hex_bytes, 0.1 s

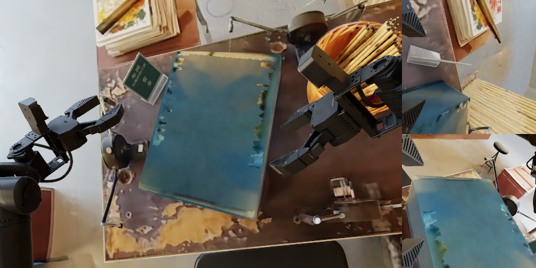R 20 628 105, -69 67 -26, 25 57 79, 105. L -396 695 265, 45 56 70, 89 -26 -37, 93. Camera 870, -21 95 23, 98 21 0

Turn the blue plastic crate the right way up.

7F58068067FD8008100887CC8107DB7EF7E17FD15D
